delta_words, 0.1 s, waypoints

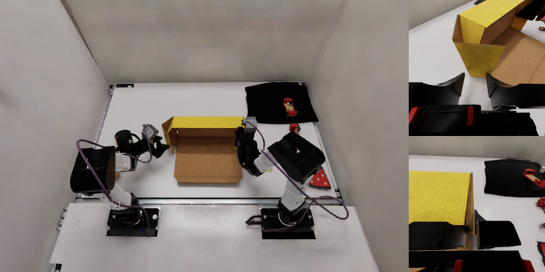R 158 868 583, 1 21 98, 100 0 -1, 8. L -207 869 540, 70 26 66, 68 2 -73, 58. Camera 946, -2 84 54, 100 2 0

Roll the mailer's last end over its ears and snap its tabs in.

R ccw 1 close 8 L right 2 up 4 away 6 cw 4 tipright 1 open 10
